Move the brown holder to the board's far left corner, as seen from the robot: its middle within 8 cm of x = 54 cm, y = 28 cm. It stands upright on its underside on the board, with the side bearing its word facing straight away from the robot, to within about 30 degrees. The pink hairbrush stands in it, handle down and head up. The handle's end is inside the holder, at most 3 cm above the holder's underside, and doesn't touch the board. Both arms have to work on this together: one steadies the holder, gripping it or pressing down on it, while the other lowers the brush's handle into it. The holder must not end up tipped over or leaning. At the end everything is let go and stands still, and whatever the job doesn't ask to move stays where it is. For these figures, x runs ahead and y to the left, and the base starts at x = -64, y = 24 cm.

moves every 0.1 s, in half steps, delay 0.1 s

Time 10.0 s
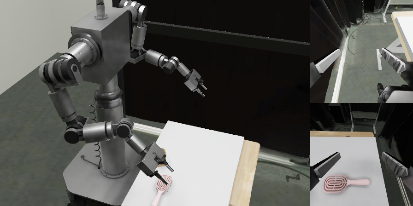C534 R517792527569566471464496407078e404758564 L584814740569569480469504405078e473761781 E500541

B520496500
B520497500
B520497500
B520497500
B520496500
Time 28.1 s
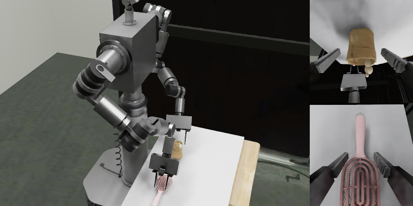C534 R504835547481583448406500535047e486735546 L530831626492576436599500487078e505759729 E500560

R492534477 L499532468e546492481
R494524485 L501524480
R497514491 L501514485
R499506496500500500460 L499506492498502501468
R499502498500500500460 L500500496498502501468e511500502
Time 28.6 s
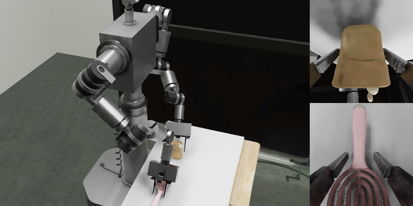C534 R503840544481583448406500535027e483737546 L530836621491576435599500487062e511757725 E500560

R500500500500500500474 L501498497500500500484
R500500500500500500477 L500498500500500500484
R500500500500500500477 L500500500500500500484
R500500500500498500477
R500490500
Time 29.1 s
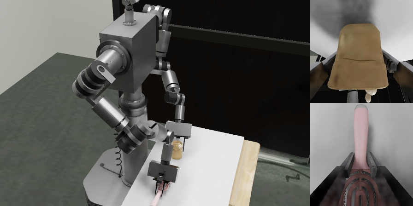C534 R503840544481583448406500535023e483737546 L530836621491576435599500487062e512757725 E500560

R500482500
R499466498
R502452499
R503462497e495494476 Le511502507
R501474497e492500484 Le511502507
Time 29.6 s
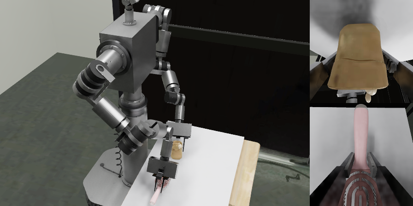C534 R503832544481583448406500534023e484735541 L530836621491576435599500487062e512757725 E500560

R497488499
hold
hold
hold
R504488511504502494490
R508476523508504488490
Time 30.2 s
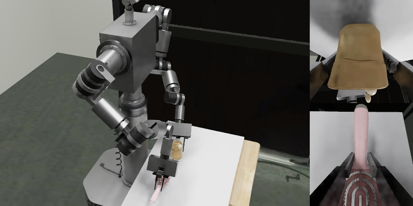C534 R503830545482584449406501534023e483734537 L530836621491576435599500486062e513757725 E500560

R517454541520508478490
R524436559527512469490
R529430566532514465490
R530428570534514464490
R532434576534514466490e461514470
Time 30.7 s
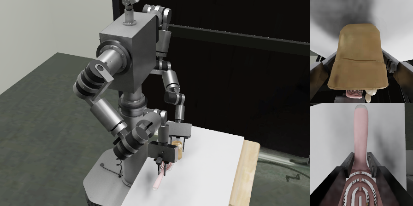C534 R508816559500595470412514545023e480732526 L530836621491576435599500487062e513757725 E500560

R533442584537516467490e456526484
R533452590540516468490
R536456593541516468490
R535456594542516470490
R534454594542514470490e444548521
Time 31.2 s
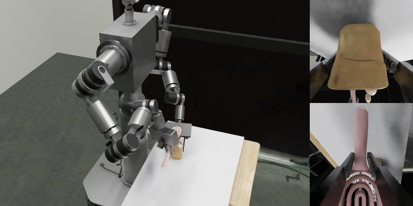C534 R518801583529596503426520564023e470737523 L530836621491576435599500487062e513757725 E500560

R535454596543514471490e434556530
R533456596544514475490
R529468590543512478490
R529474585541510479490e437540538
R528490575534508483490e440538545
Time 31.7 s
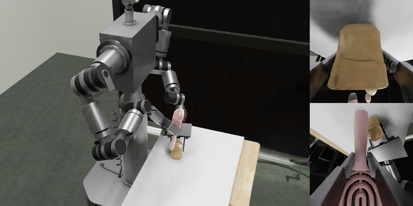C534 R528790607553578534439507579022e456748529 L530836621491576435599500487062e513757725 E500560

R523504568529508487490
R519512557524506489490
R517516545520502491490
R512524527513502495490
R506530511506502500490e483508517
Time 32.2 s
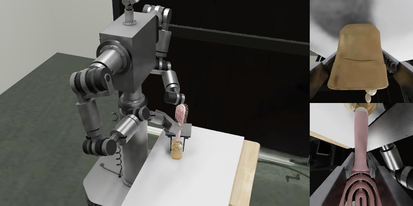C534 R534794622563562547444494582022e445755538 L530836621491576435599500487062e513757725 E500560

R503522503
R500514500
R500506500
hold
hold
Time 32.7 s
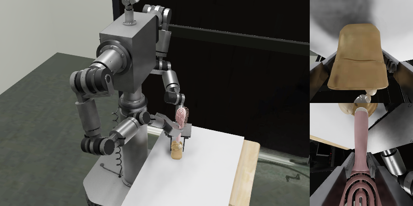C534 R534797623563561548444493583022e443755540 L530836621491576435599500487062e513757725 E500560

hold
R499502503499498503490
R496506506497498503490
R496516508496498506490
R499526509496498508490
R504534505500498511490
